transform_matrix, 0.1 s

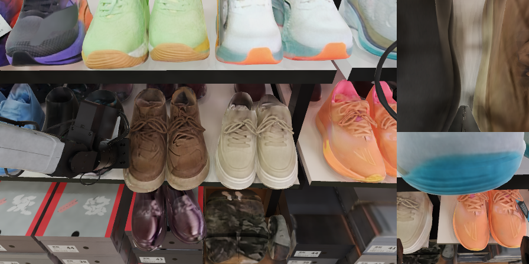R 274 -352 301, 83 1 -56, 0 -100 -1, 98. L 388 208 46, 71 2 -70, 3 -100 -1, 0. Camera -75 -16 546, 73 4 -68, 3 -100 -2
right matrix: 0.556 -0.002 0.831 0.274 -0.013 -1.000 0.006 -0.352 0.831 -0.014 -0.556 0.301; gripper: 0.098
left matrix: 0.699 0.026 0.714 0.388 0.015 -1.000 0.022 0.208 0.715 -0.005 -0.699 0.046; gripper: 0.000

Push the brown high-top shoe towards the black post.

left matrix: 0.715 -0.006 0.699 0.413 0.000 -1.000 -0.009 0.204 0.699 0.006 -0.715 0.028
